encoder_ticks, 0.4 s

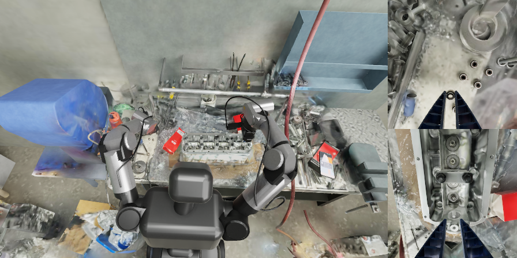R joints 33 -151 -42 -77 42 -83 14, 416 -305 203, 0 0 -100, 100 4 0, 20. L joints 48 172 30 -84 -45 -36 -141, 517 262 38, 31 13 -94, 37 -93 0, 12. Camera -169 -48 1207, 53 2 -85, 5 -100 1
2427,332,1573,1173,2531,1100,2209,20,2595,4006,2386,1094,1538,1642,449,12

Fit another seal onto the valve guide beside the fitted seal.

2427,332,1573,1173,2531,1100,2209,21,2452,3912,2447,1038,1541,1515,600,0
